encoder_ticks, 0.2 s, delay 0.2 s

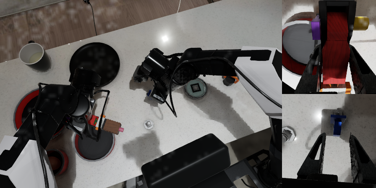R joints 37 115 -95 40 -9 -8, 369 -91 74, 18 16 -97, 65 -76 0, 32. L joints -33 119 -113 67 24 -81, 378 169 97, 13 16 -98, 75 -66 -1, 34. Camera 186 51 718, 29 -13 -95, -41 -91 0
2468,3356,970,2500,1948,1961,32,1674,3408,764,2808,2316,1129,34

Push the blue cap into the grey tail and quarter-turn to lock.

2461,3370,1068,2353,1942,1941,32,1674,3408,764,2808,2316,1129,0
